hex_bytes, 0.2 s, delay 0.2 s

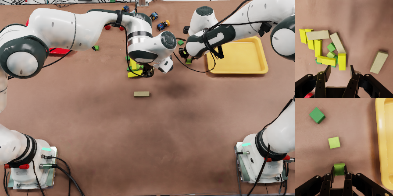R 224 980 675, 0 100 0, 99 0 -13, 27. L -37 918 581, -30 93 22, 15 28 -95, 53. Camera 1016, -1 91 41, 100 1 0

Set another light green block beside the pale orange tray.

80A80282680C7DC80BFFE7FE7FE8D78068127FA679
